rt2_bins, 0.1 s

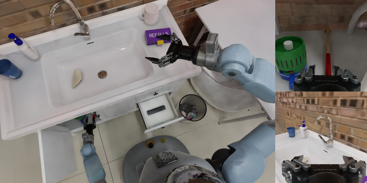R 515 -96 806, 66 66 -34, 71 -71 0, 103. L 504 376 60, 85 -13 -50, -15 -99 0, 44. Camera 201 73 1339, 28 -10 -95, -34 -94 0

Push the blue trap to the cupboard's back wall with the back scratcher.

0 128 128 128 128 128 128 0 129 125 128 128 129 126 145
